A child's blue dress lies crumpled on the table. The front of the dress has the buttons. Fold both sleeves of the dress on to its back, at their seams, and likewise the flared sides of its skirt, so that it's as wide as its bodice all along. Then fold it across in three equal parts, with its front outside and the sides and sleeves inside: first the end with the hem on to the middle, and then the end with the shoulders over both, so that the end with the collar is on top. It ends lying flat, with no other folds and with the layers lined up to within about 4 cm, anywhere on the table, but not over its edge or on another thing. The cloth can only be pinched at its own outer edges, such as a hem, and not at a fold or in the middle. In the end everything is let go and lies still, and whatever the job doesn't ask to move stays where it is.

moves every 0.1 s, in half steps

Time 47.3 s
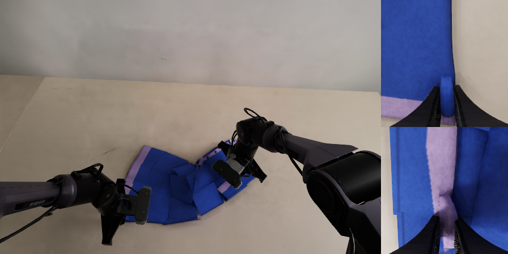C554 R536675332500600499429501571012 L451676297499600499496499400011

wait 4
R502490504502504500490 L499488508502500500490
R503476510506506502490 L498476520506502500490
R504444526512512505490 L497442546514502499490
R505412542521518510490 L498410574522502498490
R507378560531522514490 L493382597528502498490
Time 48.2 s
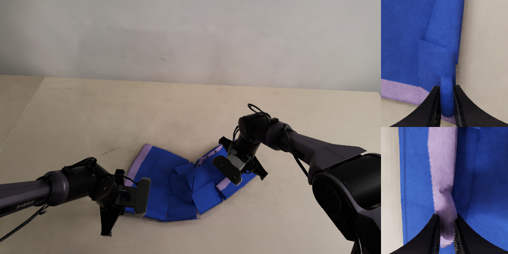C554 R536668334498600503433496574012 L452668304500600507495507400011

R511362571535526515490 L490370605532504498490
R512358573537528515490 L486364607534504499490
R514356573537530517490 L486362605534504499490
R514358573537530517490 L484362610534504499490
R516358575535528517490 L484364611534504497490
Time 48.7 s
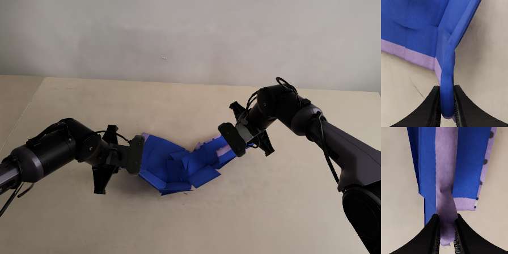C554 R537646346491597523446476581012 L451645324502596526493527404011

R516362575535528517490 L483370616534502497490
R518364575537530515490 L483374620534502497490
R518368577537530515490 L481380626534502499490
R520366581539530515490 L481386626532502500490
R526368580539530515490 L482386628532502500490
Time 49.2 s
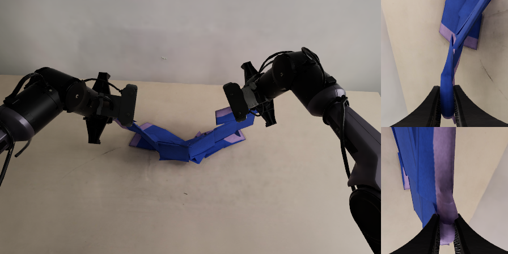C554 R538623360486589544464454581012 L449622349505588548490548413011

R528372580537530515490 L480386628534504497490
R528376578537530515490 L481384624534504497490
R528376576537530513490 L483380622534504495490
R527370568539528513490 L486374607536502495490
R527362562539524511490 L485370591534500495490
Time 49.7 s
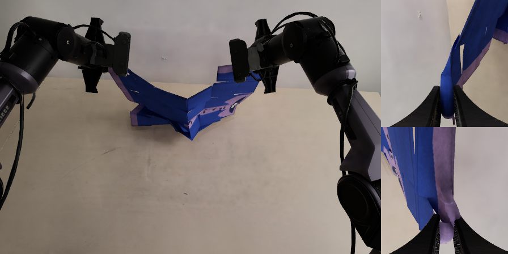C554 R540600377488574566485433573012 L447599378509573568488568428011

R526360546537518509490 L486372559532500494490
R523362532533512506490 L487376535528498494490
R521380518528508504490 L489392517522498494490
R521398510526506504490 L490406507520498496490
R521422506522506502490 L488430501514498497490
